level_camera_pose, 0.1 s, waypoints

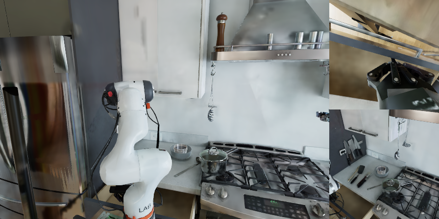R -223 770 870, -1 100 -6, -100 -1 1, 0. Camera 713, 0 23 97, 100 0 0
R444692468499600494400499501000

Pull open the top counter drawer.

R444693468499600495400499501000
